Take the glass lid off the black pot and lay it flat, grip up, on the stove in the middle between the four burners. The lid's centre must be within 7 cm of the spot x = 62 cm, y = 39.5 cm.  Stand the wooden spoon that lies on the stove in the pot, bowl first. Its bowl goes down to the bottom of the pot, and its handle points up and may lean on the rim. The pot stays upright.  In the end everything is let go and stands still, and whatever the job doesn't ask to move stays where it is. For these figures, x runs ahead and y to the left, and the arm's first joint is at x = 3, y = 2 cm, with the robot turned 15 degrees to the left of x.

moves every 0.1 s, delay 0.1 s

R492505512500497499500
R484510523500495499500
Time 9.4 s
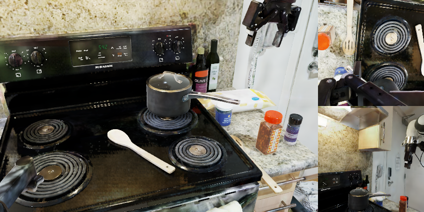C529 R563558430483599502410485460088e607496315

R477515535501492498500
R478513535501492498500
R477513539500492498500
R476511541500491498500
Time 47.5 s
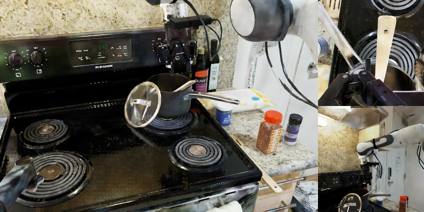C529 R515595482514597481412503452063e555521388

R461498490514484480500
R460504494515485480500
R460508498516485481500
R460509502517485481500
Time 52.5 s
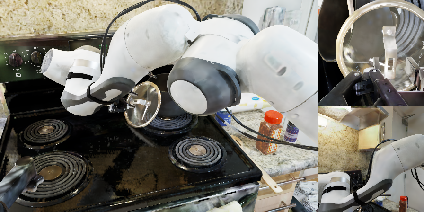C529 R477621480560561551482573434041e523544372

R506506507
R506506507
R505505506
R503503505
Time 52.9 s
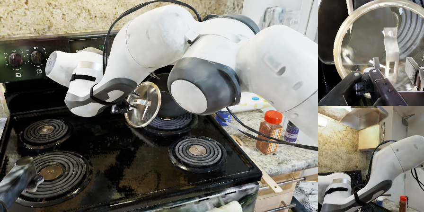C529 R479623481560561551482573434041e524544372

R502502504
R500501503
R500501502
R500501502
R500501502
R500501502
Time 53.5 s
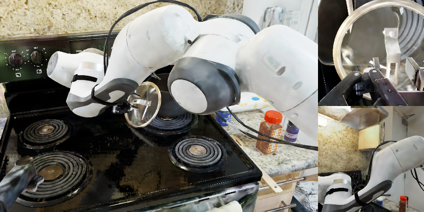C529 R479623482560561551482573434041e524544373

hold
hold
hold
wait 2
R499499500499500500460
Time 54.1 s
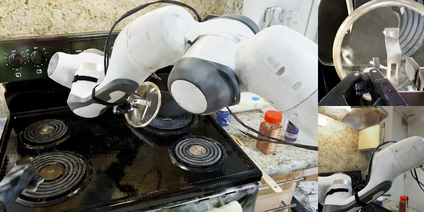C529 R480624482560561552482574435041e524544373

R499499500499500500460
R499499500499500500461
R499499500499500500471
R499500500499500500480
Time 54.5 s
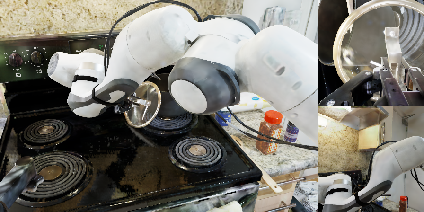C529 R479623482560561552482574435018e524544373

R500500500499500500482
R500499500499500500482
R500499500499500500482
hold
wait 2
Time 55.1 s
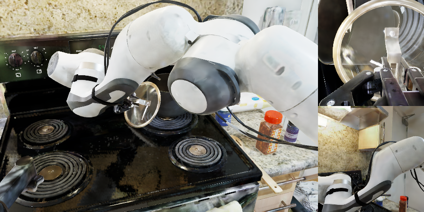C529 R479624482560561552481573435018e524544373

hold
hold
hold
hold
hold
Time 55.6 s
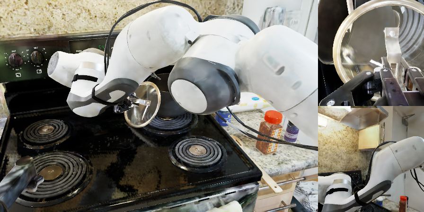C529 R479624483560561551482573434018e524544373

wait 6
R495490494499500502490
R489481489498501503490
R486482483494501509490
R485484479490502514490
R487489476487502518490
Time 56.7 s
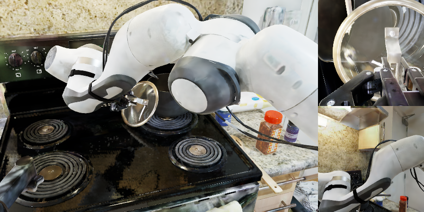C529 R476622480558565549478570432018e525543373

R490492475485502519490
R491496475485501521490
R491500473485501521490
R490503470485501522490
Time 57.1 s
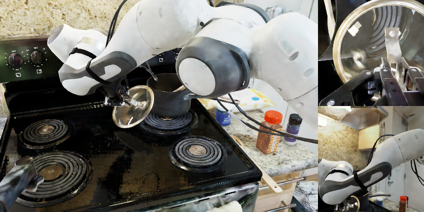C529 R472620475547581536464555424018e528538375

R489505468485501522490
R488507466486501522490
R488508465486501522490
R489509465487501520490
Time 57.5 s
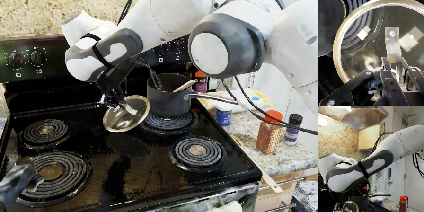C529 R467623468529593522453534418018e534531377

R491509467488501519490
R493507471490501516490
R495506475493501513490
R496504478495501511490
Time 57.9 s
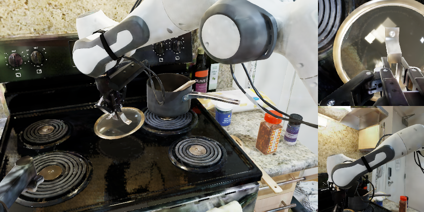C529 R463627461514599509448515416018e538527378

R497502480496501510490
R497501482497501509490
R499500484497501508490
R499499485497501507490
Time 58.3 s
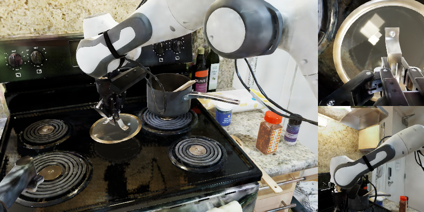C529 R461630458507600503446506416018e540526379

R499499485497501507490
R500498487498501506490
R501497489500501505490
R502495491501501504490
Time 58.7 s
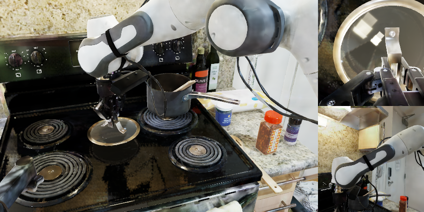C529 R460631456503600499446501416018e541525379

R503494492501501503490
R503494492501501503490
R503494492501501503490
R505496492
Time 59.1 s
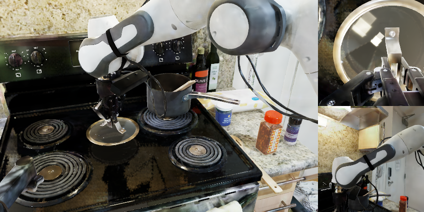C529 R459630456501600500445500416018e541524379

R507501491
R508506492
R507509494
R504508497
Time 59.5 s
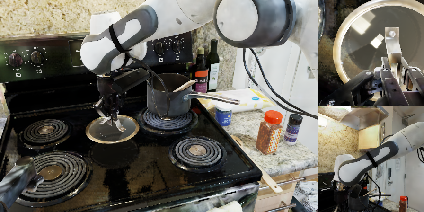C529 R460628454499600501445500416018e543521377

R501505500
R498501502
R497499503
R497499503
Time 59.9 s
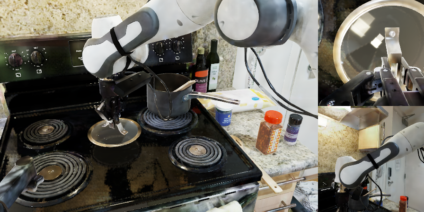C529 R461630453499600500445500416018e543521377

R497499503
R497499502
R497499502
R498500502
R498501501
R499502501
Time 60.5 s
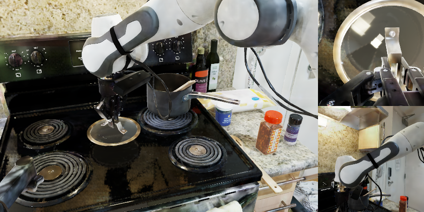C529 R461629453499600501445500417018e543521377

R499502500
R500503500
R500509500
R501514500
R501517500
R500517501
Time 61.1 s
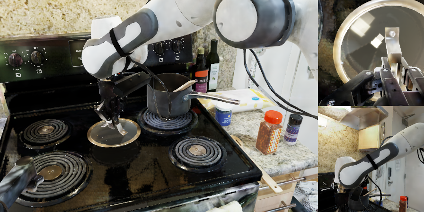C529 R461631453500600500445500417018e543522378

R499514502
R498512502
R498510502
R498510502
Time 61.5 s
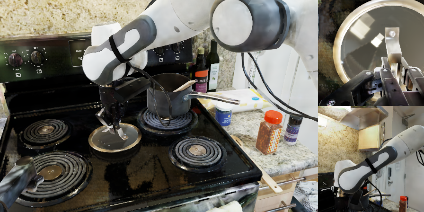C529 R461635453501600499445500417018e542523379

R498509501
R499506501
R499504501
R499503501
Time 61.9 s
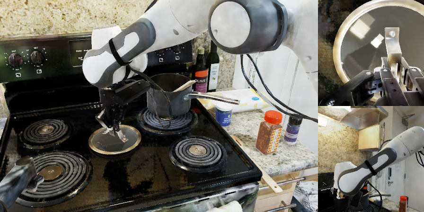C529 R461637453500600499445500417018e541524379

R499503501
R499503501
R499503501
R500503500
R501503500
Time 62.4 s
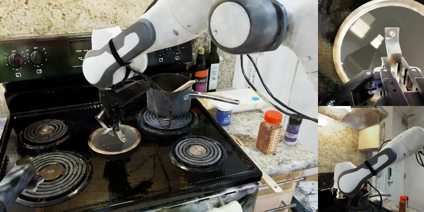C529 R460637453500600500445500417018e541524379

R502502499
R502502498
R502502498
R502502498
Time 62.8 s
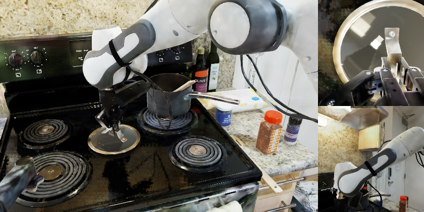C529 R460638454499600501445500417018e541525379

R502502498
R502502498500500500534
R502501498500500500534
R502501498500500500533
R501499499500500500525
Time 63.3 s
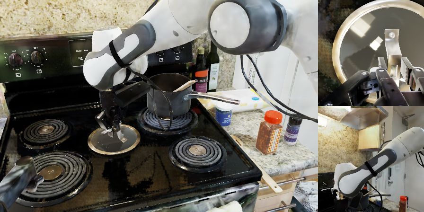C529 R461638453499600500445500417031e541525379

R500497500500500500516
R500496500500500500506
R500496500
R500497500
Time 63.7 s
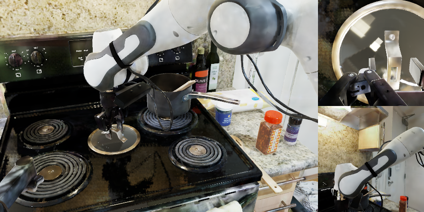C529 R461639453499600500445500417052e541524379

R500497500
hold
hold
hold
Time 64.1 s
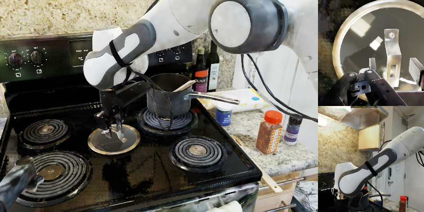C529 R460638453499600501445500417051e541524379

hold
R501476499499500500520
R501452499499500500520
R502433499499500499534
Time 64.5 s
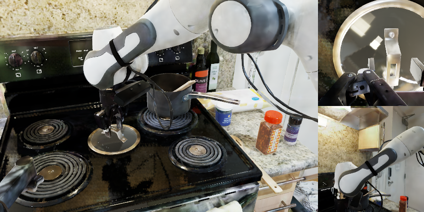C529 R460636453499600501445500417059e542523378

R501422499499499499525
R501442499500499499516
R501468500500499499507
R501491500
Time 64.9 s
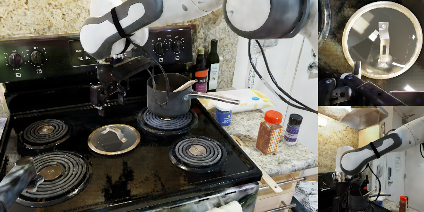C529 R460616453498600500445499417088e546517375

R501504501
R501507502
R500507502
R500506503
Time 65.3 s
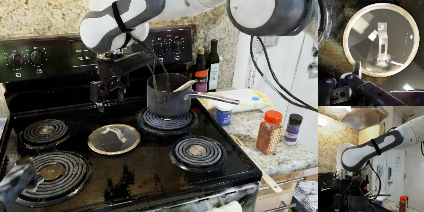C529 R461614453498600500445499417088e547516374

R499503503
R499501504
R498498504
R499498504
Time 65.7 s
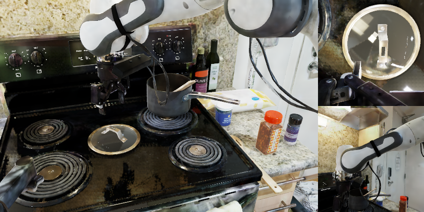C529 R461616452499600499445499417088e546517375

R499498503
hold
hold
hold
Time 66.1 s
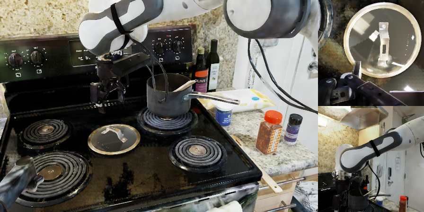C529 R461615453499600500445500416088e546517375

hold
hold
hold
hold
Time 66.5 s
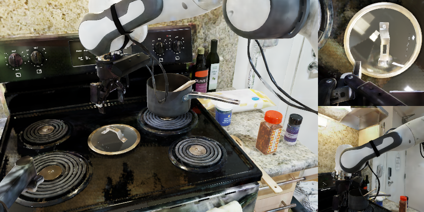C529 R461615453499600500445500416088e546517375

hold
hold
hold
hold
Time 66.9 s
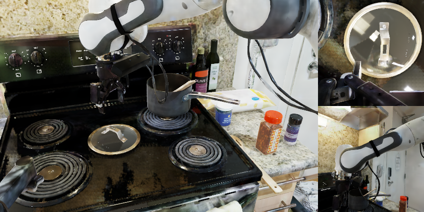C529 R461615453499600500445500416088e546517375

hold
hold
hold
hold
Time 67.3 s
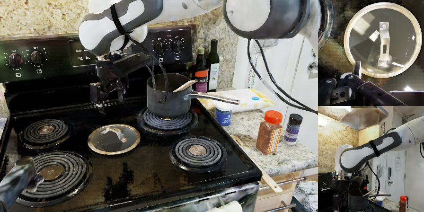C529 R461615453499600500445500416088e546517375

done
